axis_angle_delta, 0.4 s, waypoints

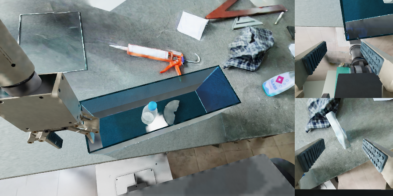R 388 -777 279, 29 -18 -94, -53 -85 0, 68. L 317 105 286, -29 2 -96, -5 -100 -1, 62. Base. Head -14 69. Camera 260 -15 631, 34 -17 -92, -22 -97 9

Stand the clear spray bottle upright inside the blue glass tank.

right position: 0.8 -0.2 0.5; rotation: -0.13 0.40 0.91 7.3; gripper: 6.7
left position: 0.0 0.0 0.0; rotation: -0.20 -0.97 0.11 0.1; gripper: 6.2
base: 0.0 0.0 0.0
